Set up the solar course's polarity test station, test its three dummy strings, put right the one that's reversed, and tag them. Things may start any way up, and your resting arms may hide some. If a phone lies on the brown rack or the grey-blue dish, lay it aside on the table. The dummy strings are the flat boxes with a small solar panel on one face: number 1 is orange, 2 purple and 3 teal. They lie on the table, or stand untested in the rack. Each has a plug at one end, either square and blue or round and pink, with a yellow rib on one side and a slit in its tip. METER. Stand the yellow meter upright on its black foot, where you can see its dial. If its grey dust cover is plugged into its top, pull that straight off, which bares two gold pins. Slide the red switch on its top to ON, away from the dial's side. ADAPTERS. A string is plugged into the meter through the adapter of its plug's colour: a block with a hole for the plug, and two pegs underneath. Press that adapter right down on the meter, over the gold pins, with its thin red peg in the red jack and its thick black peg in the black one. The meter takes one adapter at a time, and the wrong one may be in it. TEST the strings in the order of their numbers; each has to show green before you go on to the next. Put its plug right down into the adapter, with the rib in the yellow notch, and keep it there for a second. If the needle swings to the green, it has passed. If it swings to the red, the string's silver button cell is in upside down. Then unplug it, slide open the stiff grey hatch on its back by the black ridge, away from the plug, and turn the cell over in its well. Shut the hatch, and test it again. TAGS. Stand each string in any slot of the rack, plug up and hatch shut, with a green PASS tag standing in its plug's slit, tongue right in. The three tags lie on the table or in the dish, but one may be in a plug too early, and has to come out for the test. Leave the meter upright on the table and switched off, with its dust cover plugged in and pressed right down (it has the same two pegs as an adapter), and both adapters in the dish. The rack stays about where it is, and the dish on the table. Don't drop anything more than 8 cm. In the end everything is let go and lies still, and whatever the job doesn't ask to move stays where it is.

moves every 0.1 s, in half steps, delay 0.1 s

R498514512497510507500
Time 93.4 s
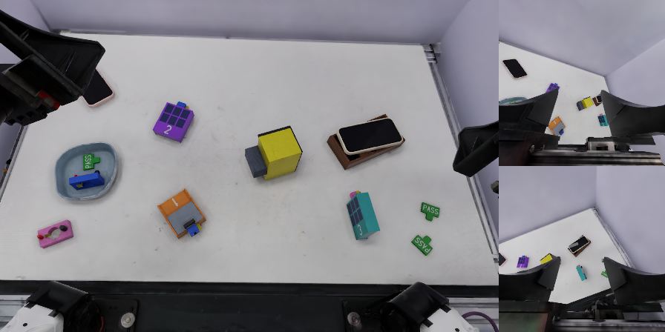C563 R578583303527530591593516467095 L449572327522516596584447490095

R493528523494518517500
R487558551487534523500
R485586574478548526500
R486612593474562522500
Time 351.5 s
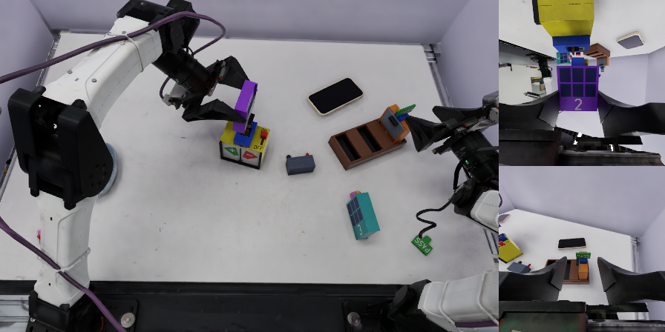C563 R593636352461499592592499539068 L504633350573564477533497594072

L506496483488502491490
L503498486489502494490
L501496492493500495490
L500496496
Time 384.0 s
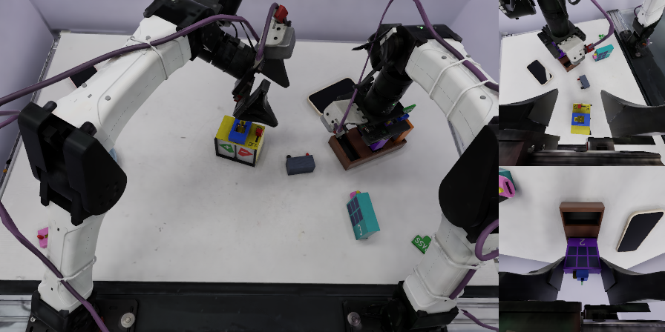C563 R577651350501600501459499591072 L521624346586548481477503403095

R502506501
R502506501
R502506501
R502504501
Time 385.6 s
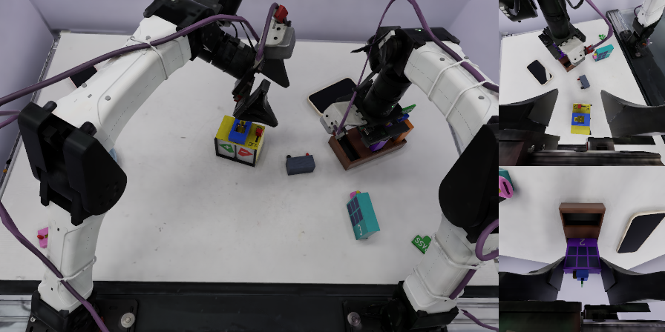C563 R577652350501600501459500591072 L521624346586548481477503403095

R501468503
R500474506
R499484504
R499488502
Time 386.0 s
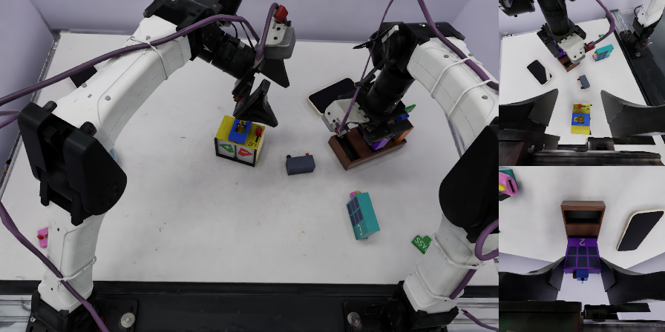C563 R577650350501600501459500591072 L521624346586548481477503403095

R499488502
R499488504
R499490504
R499492504
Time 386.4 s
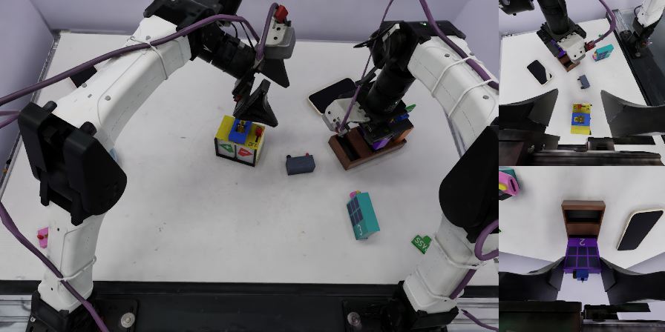C563 R577649350501600501459500591072 L521624346586548481477503403095

hold
R499506497
R501506498
R500506500
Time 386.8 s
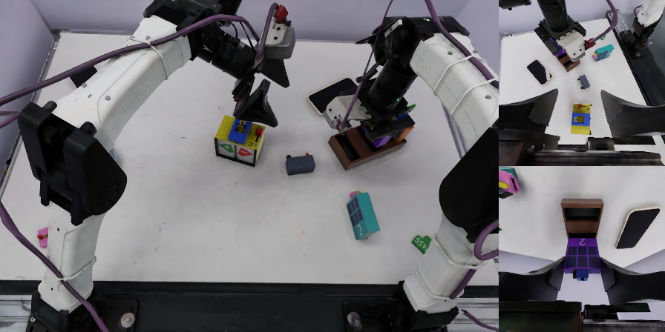C563 R577648351501600501459499591072 L521624346586548481477503403095

R499506502
R499506502
hold
hold
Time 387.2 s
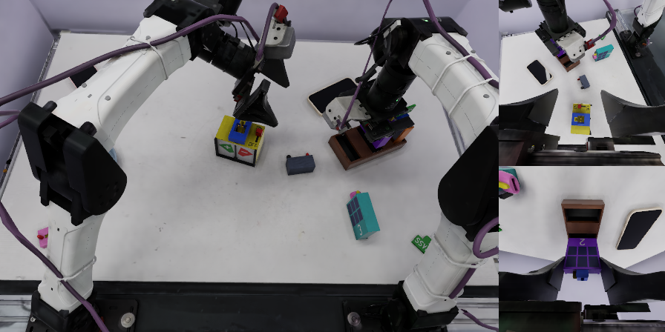C563 R577648350501600500459500591072 L521624346586548481477503403095

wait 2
R499504504
R500510504
R501516503
R500520500
R501520498
R501520496
R501514496
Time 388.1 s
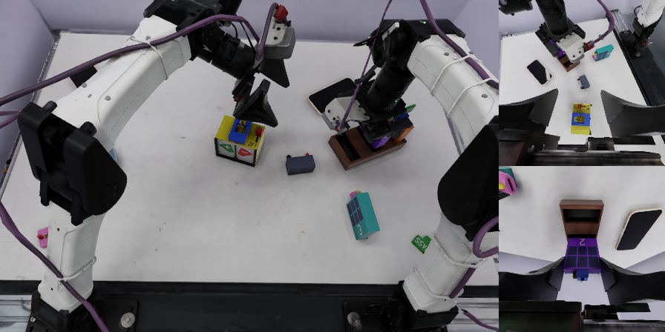C563 R577649351501600501459500591072 L521624346586548481477503403095

R501510496
R501510496
R502512494
R501510496
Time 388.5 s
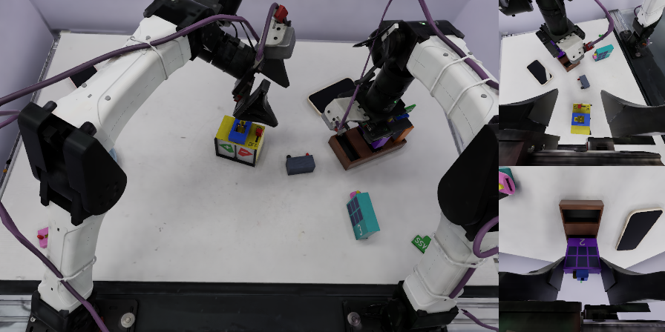C563 R577650351501600501459500591072 L521624346586548481477503403095

R501506498
hold
hold
hold
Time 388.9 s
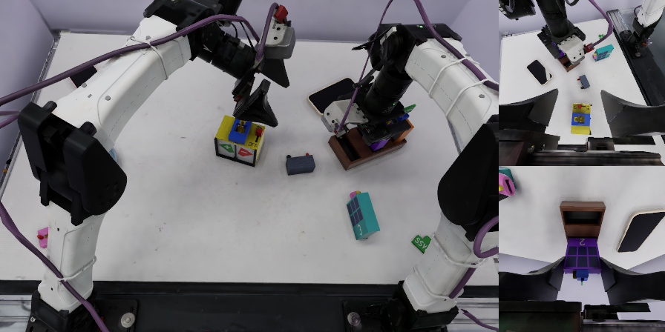C563 R577651351501600500459500591072 L521624346586548481477503403095

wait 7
R502502501
R501504503502500501490
R503508499
R503510497
R503504499
R502496501
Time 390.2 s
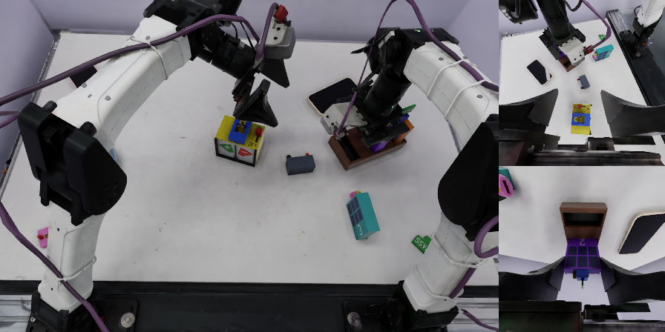C563 R578654350501600500459501591072 L521624346586548481477503403095

R500490500
R500488500
R502488501
R500488500
R500488500
R502488501
R500490500
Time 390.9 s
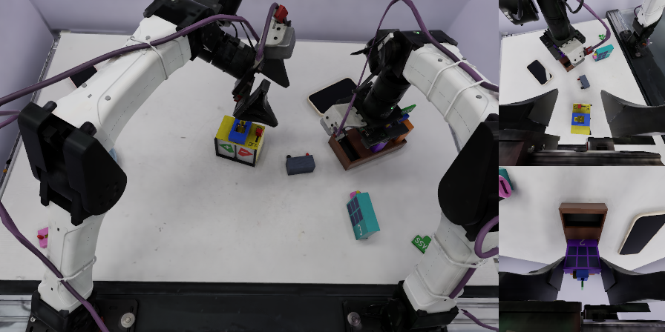C563 R578654350501600500459500591072 L521624346586548481477503403095

R500492500
hold
hold
hold
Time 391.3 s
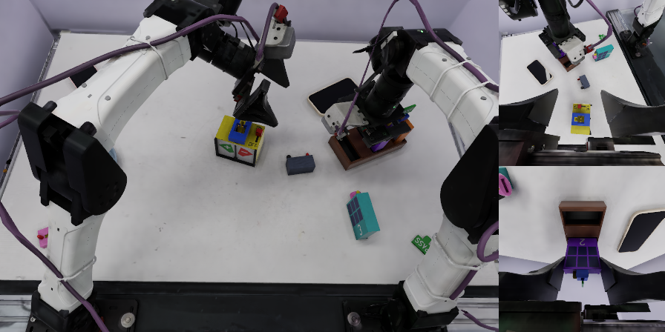C563 R578653350501600502459499591072 L521624346586548481477503403095

hold
R500494496496500499490
R499486491494500500490
R500476494
R498468499498500499490
R498478506
R495490507
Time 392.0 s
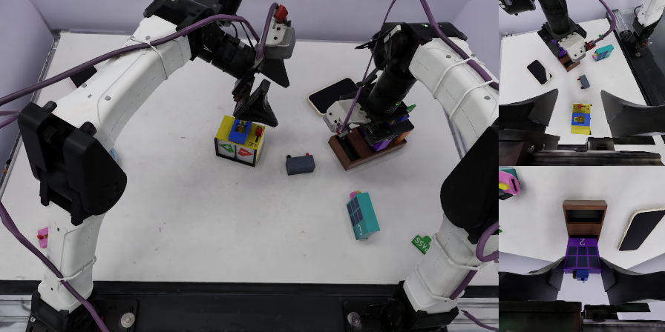C563 R578649350501600500459500591072 L521624346586548481477503403095

R496496505
R495498507
R495498507
R495498509
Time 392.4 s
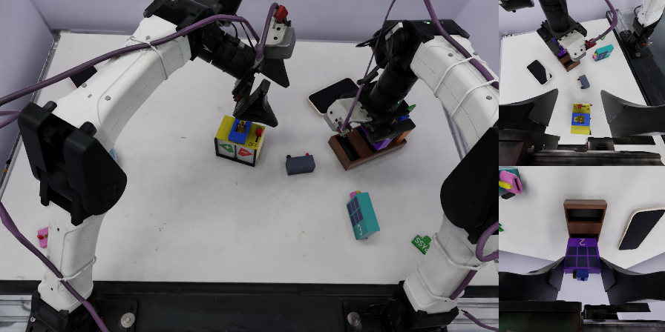C563 R578649349501600500459501591072 L521624346586548481477503403095

R495500509
R497502507
R497508503
R500510500
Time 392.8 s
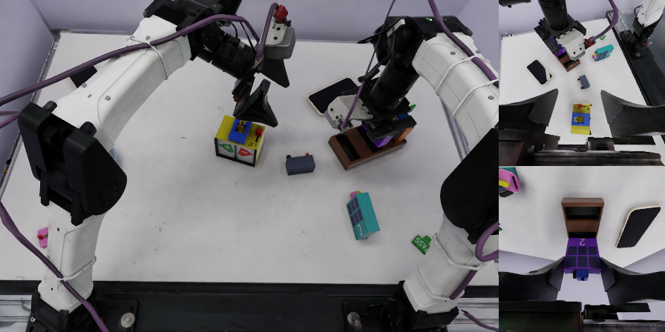C563 R578647350501600502459499591072 L521624346586548481477503403095

R500510500
R500508500
R500504500
hold
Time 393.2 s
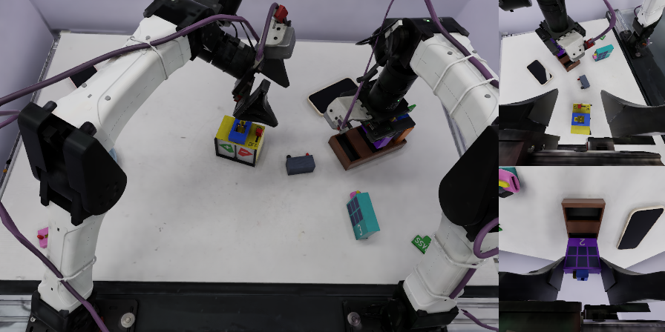C563 R578648350501600500459500591072 L521624346586548481477503403095

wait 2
R499504504502500501490
R496510505
R497516503
R496520500
R496520500
R497520497
R497514497
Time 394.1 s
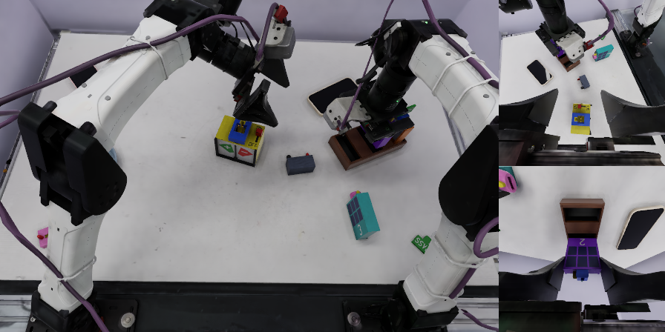C563 R578649351501600501459500591072 L521624346586548481477503403095

R497514497
R497514497
R498514495
R497510497
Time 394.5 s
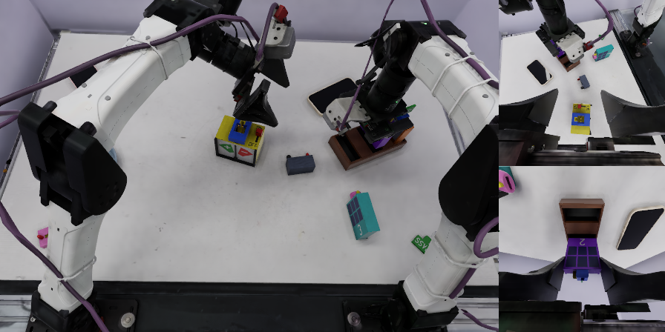C563 R578650351501600501459500591072 L521624346586548481477503403095

R496504499
hold
hold
hold
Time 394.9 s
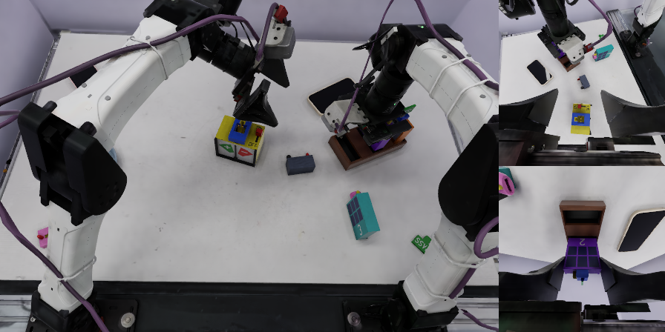C563 R578651351501600501459500591072 L521624346586548481477503403095

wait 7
R500500500
R499504502502500501490
R499508497
R500508496
hold
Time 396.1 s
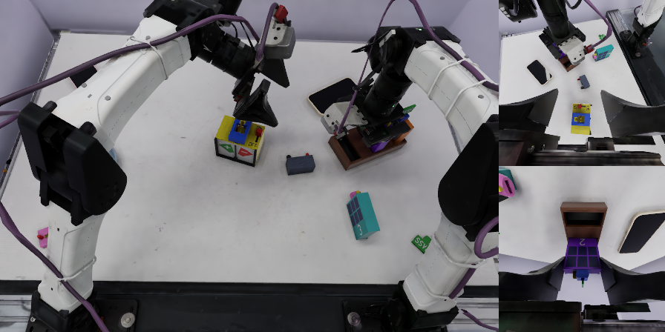C563 R577653350502600500459501591072 L521624346586548481477503403095

R500494500
R501492498
R501490498
R501490498
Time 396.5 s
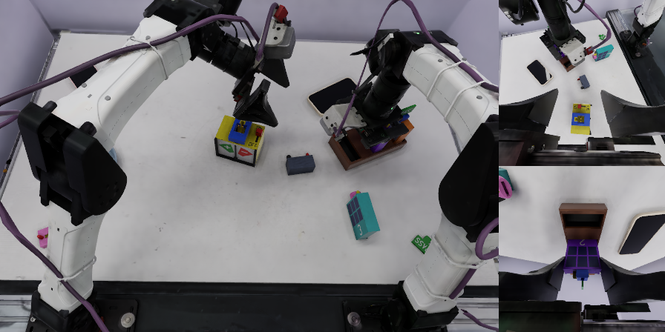C563 R577654350502600501459500591072 L521624346586548481477503403095

R500492500
hold
hold
hold
